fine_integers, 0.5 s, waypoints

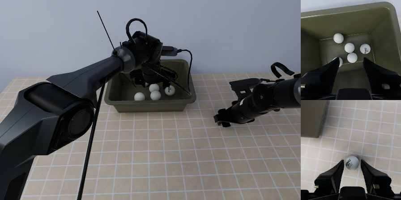R 390 -219 27, 40 8 -91, 21 -98 0, 50. L 506 22 85, 41 -8 -91, -15 -99 1, 65. Camera 15 23 519, 69 2 -72, 0 -100 -2
39038,-21913,2705,-30184,-3249,-6382,5035,50570,2151,8529,30164,-2269,6560,6485

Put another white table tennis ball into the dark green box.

39185,-21849,2212,-30159,-3238,-6471,3355,51278,8489,11588,30410,-1392,6500,6562
